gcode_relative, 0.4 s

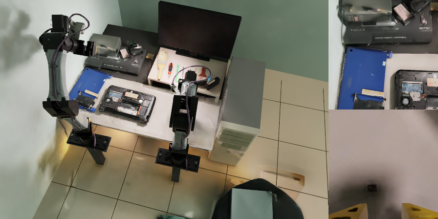R 287 -190 50, 19 17 -97, 71 -70 2, 26. L 276 275 375, 62 -2 -78, 0 -100 2, 94. Camera -473 -274 1284, 49 12 -86, 23 -97 0

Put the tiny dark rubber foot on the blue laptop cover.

T1 G91 G1 X-0.4 Y0.1 Z0.0 A0.1 B-0.4 C0.1 S26.4
